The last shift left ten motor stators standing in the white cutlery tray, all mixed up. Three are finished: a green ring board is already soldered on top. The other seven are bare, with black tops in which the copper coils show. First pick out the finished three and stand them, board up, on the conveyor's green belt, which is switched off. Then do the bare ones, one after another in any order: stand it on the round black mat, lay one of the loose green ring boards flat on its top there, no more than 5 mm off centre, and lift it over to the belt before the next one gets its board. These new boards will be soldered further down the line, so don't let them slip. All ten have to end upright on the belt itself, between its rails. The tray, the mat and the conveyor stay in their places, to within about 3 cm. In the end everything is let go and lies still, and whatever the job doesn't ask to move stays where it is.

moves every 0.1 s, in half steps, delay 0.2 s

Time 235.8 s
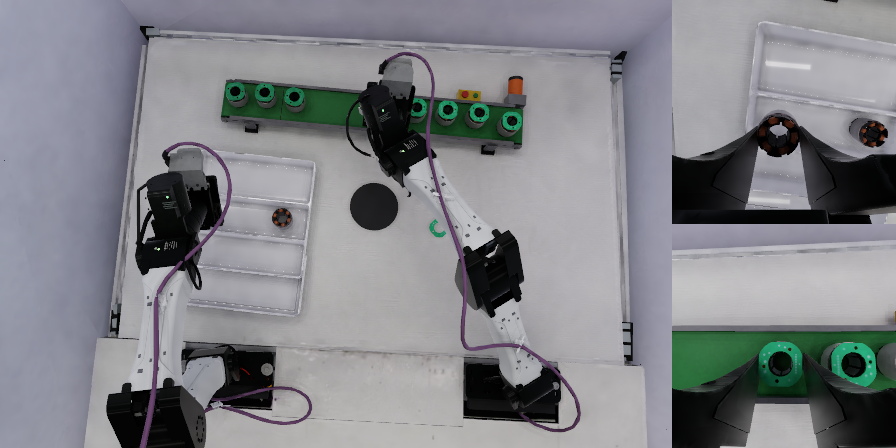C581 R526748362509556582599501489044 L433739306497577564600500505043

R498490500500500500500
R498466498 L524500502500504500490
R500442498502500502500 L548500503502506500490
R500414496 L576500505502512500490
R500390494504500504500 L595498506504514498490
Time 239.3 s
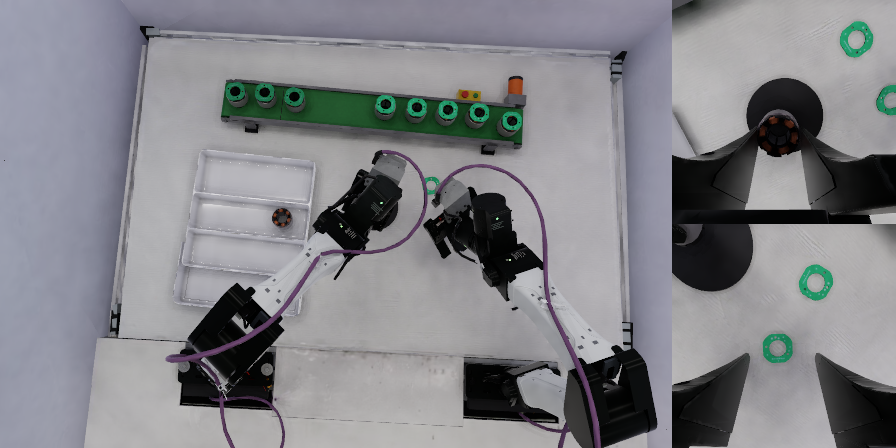C581 R558755296462576553579497561072 L520753309531577556589498454043

R489546489488494505500 L523502511
R491544487488494503500 L523496511
R491544487488494503500 L523492511506498498490
R491544487488494503500 L523492511506498498490
R491546487488494503500 L521496511504498500490
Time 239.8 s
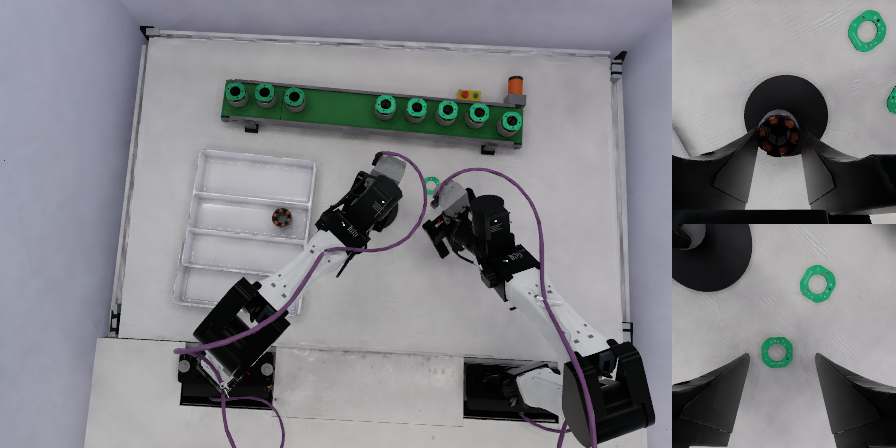C581 R557758296462575554579496562072 L520756309529578555589499454043

R493544484486494503500 L521496511
R493538484488494503500 L523490511
R491530485488494503500 L521484511506498498490
R491528485488494503500 L521484509506498498490
R493528484486494503500 L521484509506498498490
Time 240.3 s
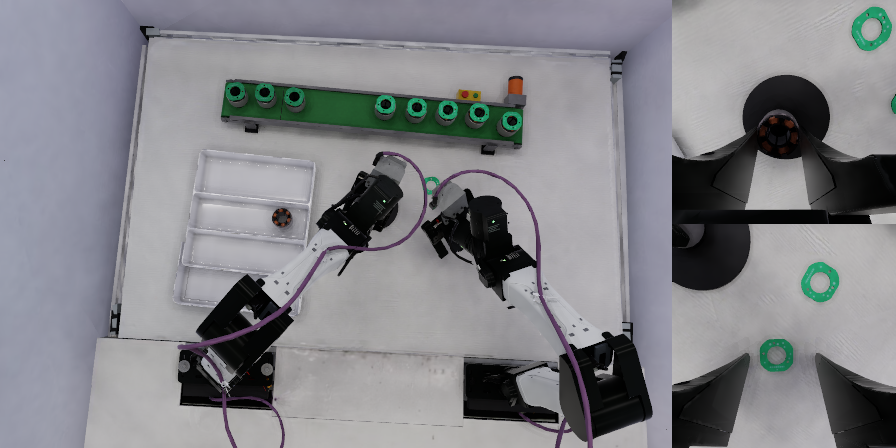C581 R557760297461575554579496562072 L520758309528579554589499454043

R493528484486494503500 L521484509506498498490
R493526484488496503500 L518486507506498498490
R495516490492498503500 L510490505
R496504494 L502496504
R498502496 L498498504
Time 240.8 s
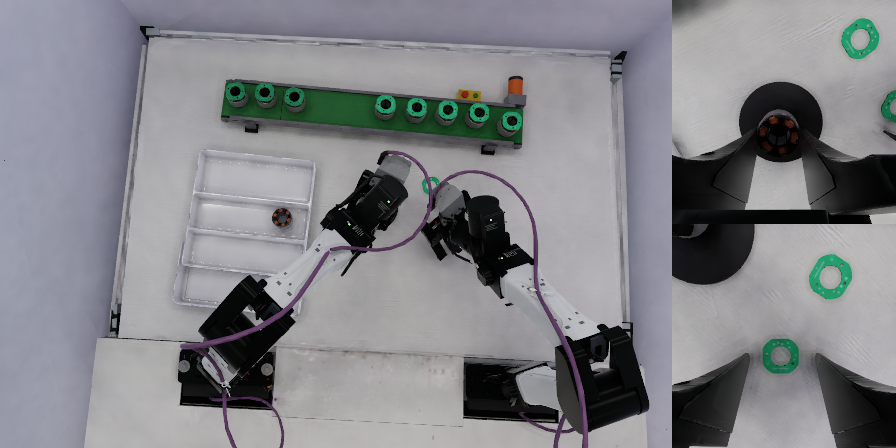C581 R556763295460576550577499563072 L523756310529578556589500454043

hold
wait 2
L498514500498500502490
L496528498494500504490
L496526498494500504490
L496518498
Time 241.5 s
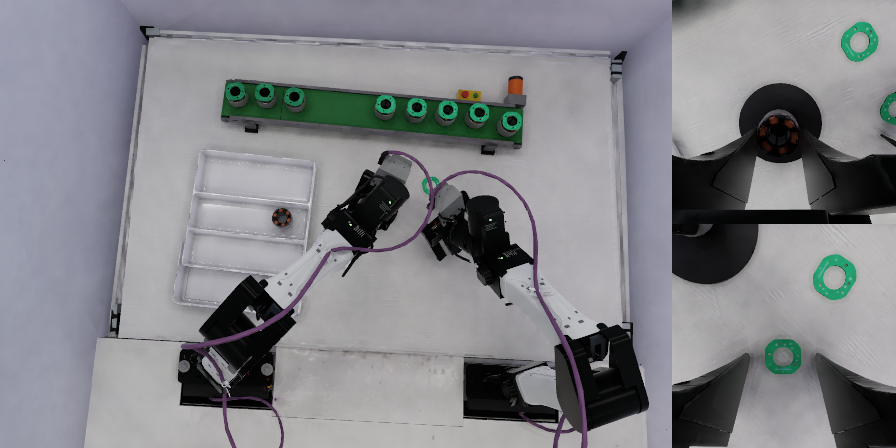C581 R556764295459576550577500564072 L523757310528578556589500455043

L496510496
L496510494
R504502500498500500460 L496508494498500500514
R504502500498500500460 L496506494498500500514
R504502500498500500460 L498500496498500500514
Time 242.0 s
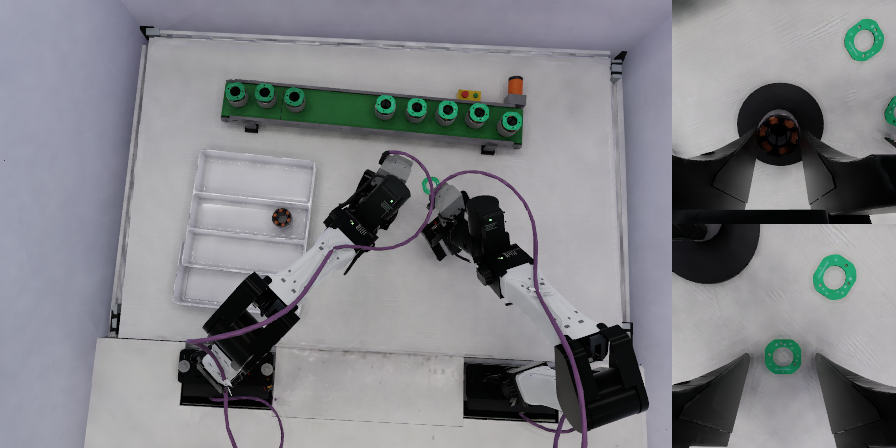C581 R556763295459576550577500564062 L523758310528578556589501455043

R502502498498500500462 L498494496500500500500
R502502498498500500462 L491478483
R502502498498500500462 L486460473
R502482498 L477438461
R502460498 L471418452
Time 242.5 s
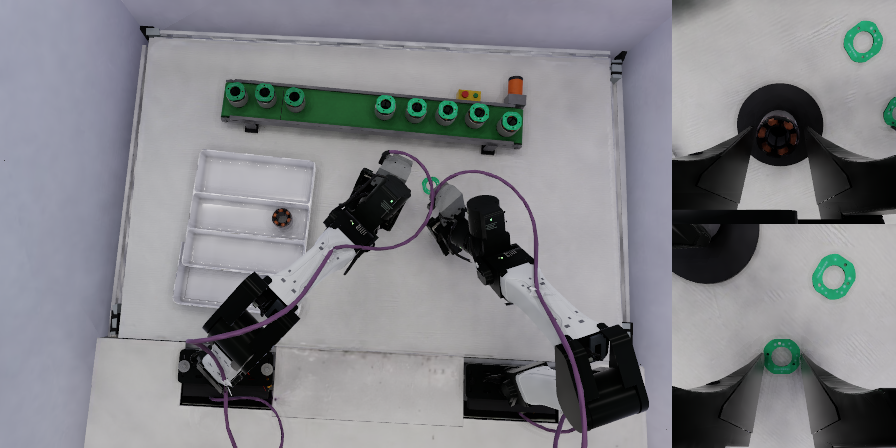C581 R556763295459576550577500564039 L523758310528578556590500456056

R498434500 L471406450
R494410504 L469412452
R481388513510500503490 L458432469492500507500
R471380520512500503490 L451440485492500507500
R455396519510500503490 L434450504494502504500
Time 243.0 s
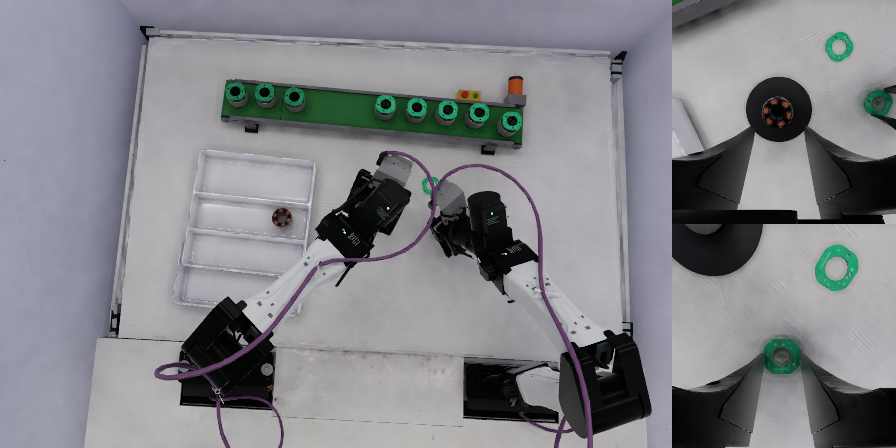C581 R557757294460580545577502563039 L521742306530576558590499456056

R441412516508500501490 L421458515
R429434515508500499490 L408466526
R423448519508502499490 L408476526498506504500
R419468523508504499490 L413488522498508504500
R422482527508506499490 L419496515498512504500
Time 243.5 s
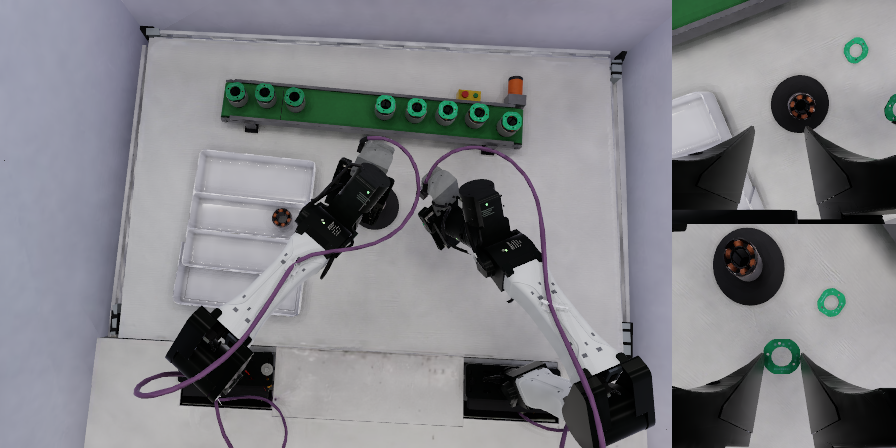C581 R546743296458578546576503565039 L510736312527576559591499459056

R443486524508506499490 L438504500496512504500
R450484525510506501490 L446508498496512504500
R456480529512506501490 L456508495498512502500
R452478529514506503490 L456506497498510500500
R452480527514504503490 L456506497498508500500
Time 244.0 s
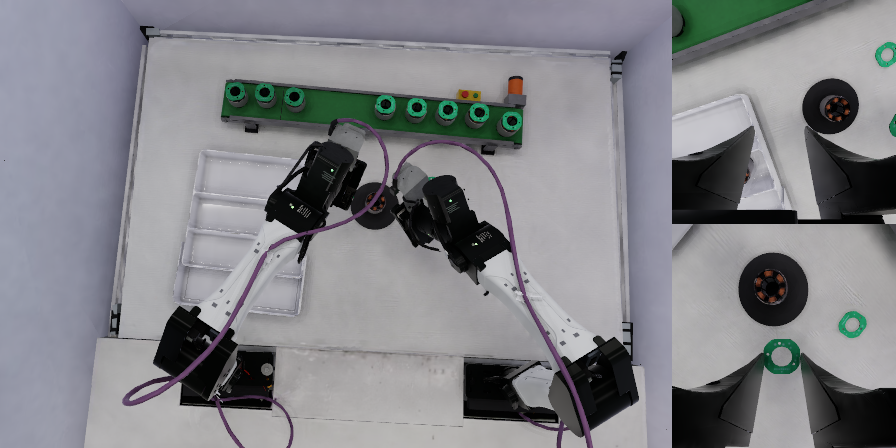C581 R536744297459580544576503565039 L499735318527577558591500458056

R464478524514504503490 L470500494500508500500
R470478528516504503490 L477502491500510500500
R474478530516502505490 L481506487500510500500
R472480528516502505490 L477510489500508500500
R470482528516502505490 L475512492500506500500
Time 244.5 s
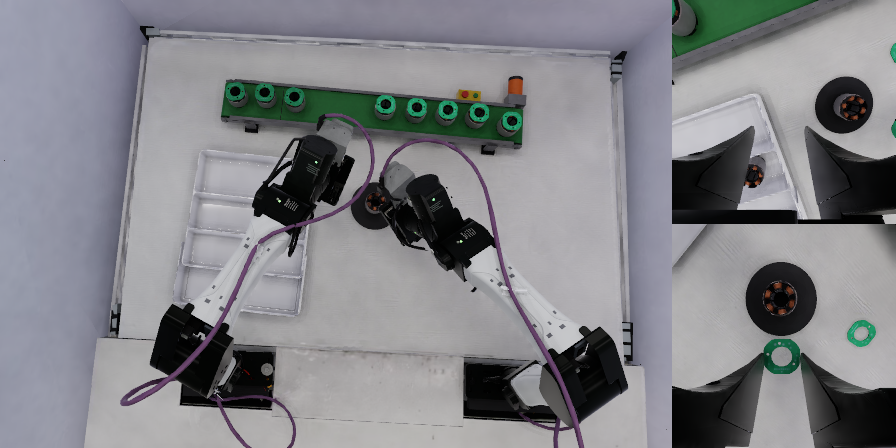C581 R531746297460581543576503564039 L495736320527577557590500457056

R466480530518502507490 L477510491500506500500
R464476532518500507490 L479510491500506500500
R468472532518502507490 L483508489500506500500
R472468532518502507490 L485508487498506500500
R476468530520502507490 L489506485498506500500
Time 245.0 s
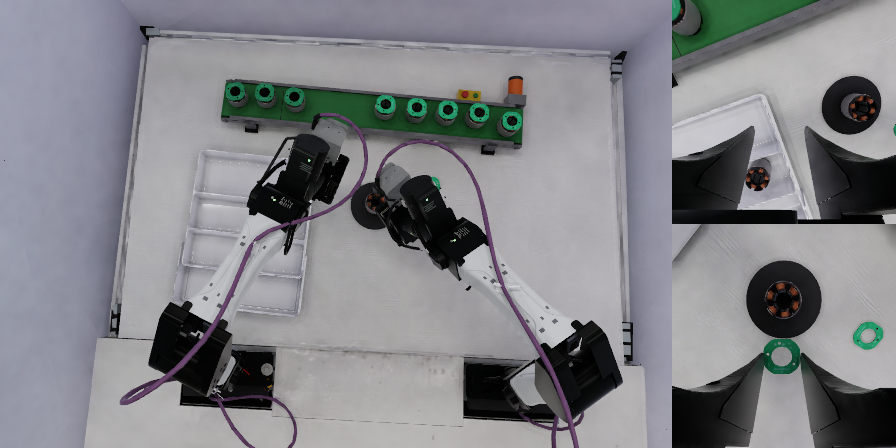C581 R530748297461582542576504564039 L492738321527577558590500457056

R476466530520500507490 L489504485498506498500
R478468530518500507490 L489504485498506500500
R478468528518500507490 L489504485498506500500
R480470525516500507490 L491502485
R483474521514500505490 L495496490
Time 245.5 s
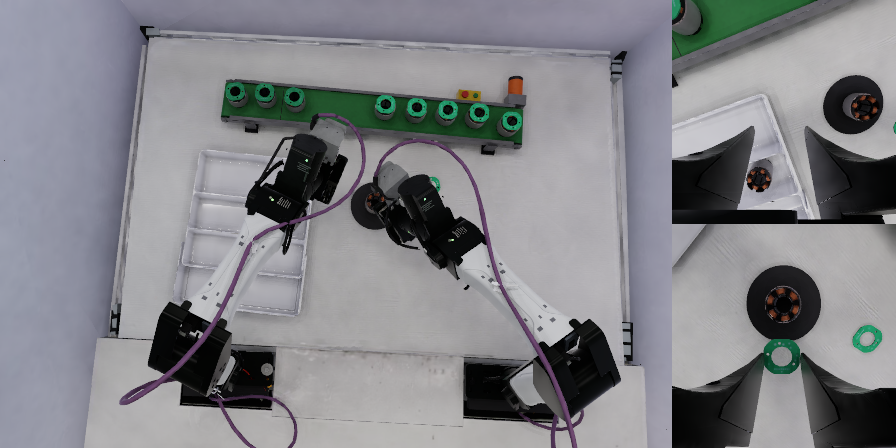C581 R529748298461581543577503564039 L491739321528577557590500456056

R491480515510500503490 L500494494
R497488508
R500492502 L498504498
R502494498 L498506498
R502496496 L498504498
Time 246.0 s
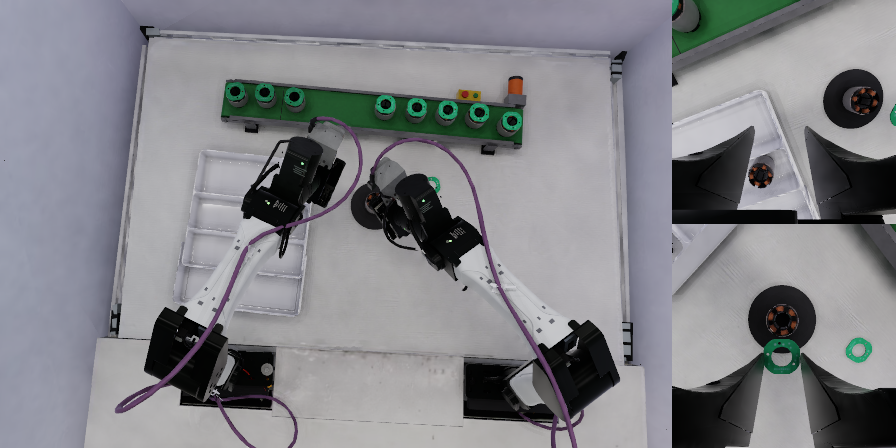C581 R526745301459577549577500564039 L491738319529577557589500454056

R502496496 L500504500
R502496496
R502496496
R502496496
R502498496
R502498496
R502502496
R502504496
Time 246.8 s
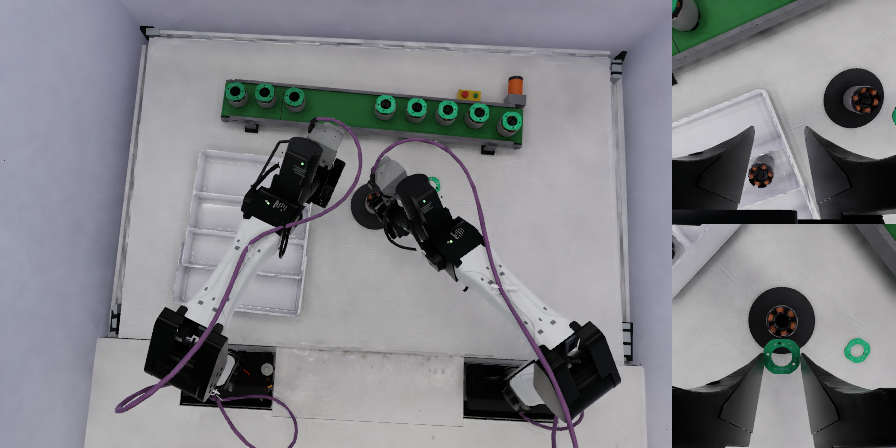C581 R526744301458576550577500564039 L491738319529577557589500454056

R504506496
R504506496
R489508513
R478510526
R474510530
R470524534
R477542524494500496490
R481546523492502497490
